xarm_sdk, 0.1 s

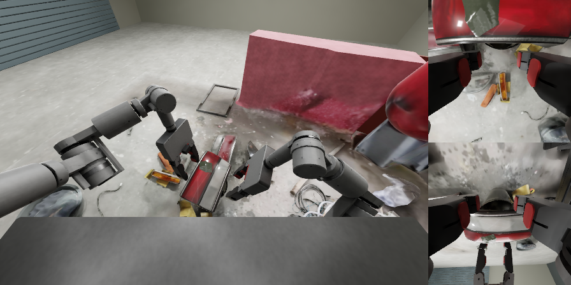R 446 -101 280, 12 32 -94, -92 38 1, 106. L 551 137 274, -9 -15 -98, -88 47 1, 106. Base. Camera 136 2 995, 64 0 -77, 0 -100 0
right.set_servo_cartesian([446.3, -101.1, 279.5, 179.5, 20.1, -112.6])
right.set_gripper_position(849)
left.set_servo_cartesian([551.0, 136.6, 273.8, 179.7, -10.0, -117.8])
left.set_gripper_position(848)
base.move(0.0, 0.0, 0.0)

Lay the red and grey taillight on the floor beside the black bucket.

right.set_servo_cartesian([446.0, -99.6, 272.8, 179.8, 20.2, -112.1])
right.set_gripper_position(850)
left.set_servo_cartesian([550.9, 135.9, 267.7, 179.9, -10.0, -118.6])
left.set_gripper_position(843)
base.move(-0.3, -0.1, 0.0)
